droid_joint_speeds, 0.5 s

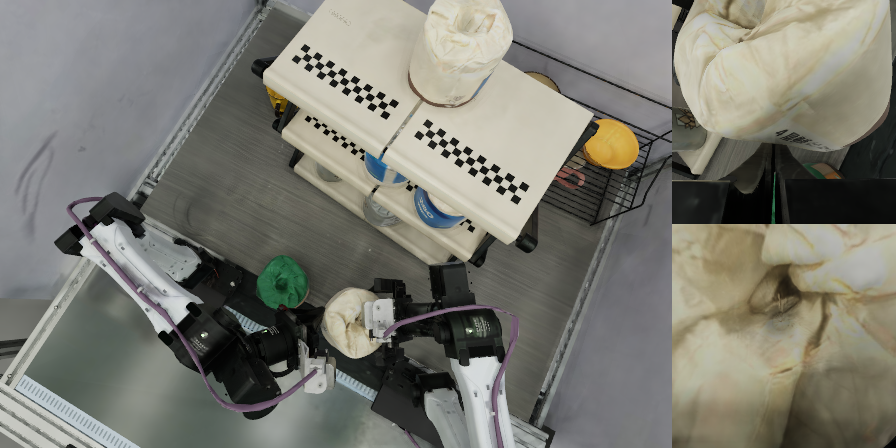R joints 33 65 62 -78 -58 -80, 80 -99 220, -39 76 -52, 88 47 2, 91. L joints -106 75 72 -44 -51 -6, 44 -16 262, 63 -61 -48, -77 -40 -50, 0. Camera 70 -35 988, 19 10 -98, 47 -88 0

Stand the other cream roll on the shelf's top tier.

[-0.23, -0.05, 0.76, 0.09, 0.23, 0.94, 0.13, 0.43, -0.04, 0.45, 0.24, 0.53, 0.48, 1.00]
